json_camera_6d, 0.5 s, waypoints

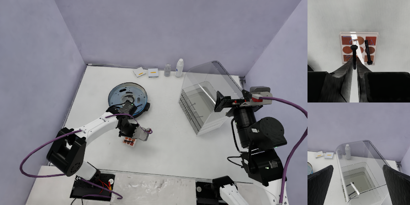R 274 -35 598, -4 -90 43, 100 -5 -2, 86. L -130 183 936, 33 56 76, -33 82 -47, 5. Camera 943, 1 -52 -86
{"right": {"position": [0.274, -0.035, 0.598], "rotation": [-0.037, -0.429, -0.903, 0.998, -0.054, -0.016], "gripper": 0.086}, "left": {"position": [-0.130, 0.183, 0.936], "rotation": [0.887, 0.094, -0.453, -0.326, 0.821, -0.469], "gripper": 0.005}}

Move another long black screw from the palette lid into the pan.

{"right": {"position": [0.274, -0.035, 0.598], "rotation": [-0.037, -0.427, -0.903, 0.998, -0.053, -0.016], "gripper": 0.086}, "left": {"position": [-0.140, 0.106, 0.866], "rotation": [0.849, 0.066, -0.524, -0.170, 0.973, -0.154], "gripper": 0.000}}
